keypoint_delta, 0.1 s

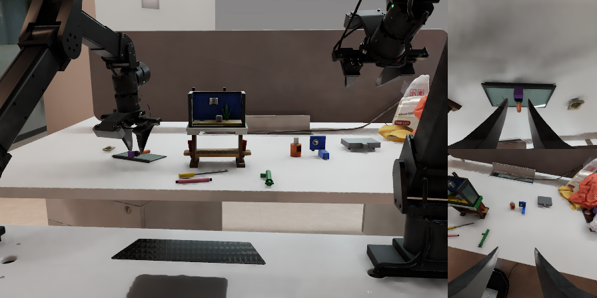R 266 52 772, -9 64 76, 99 0 12, 59. L -228 233 1003, 7 99 14, -90 0 44, 32. Camera 264, 0 23 97, 100 0 0

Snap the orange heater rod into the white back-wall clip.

R500500500495500500504500501 L500506501496500502504500498
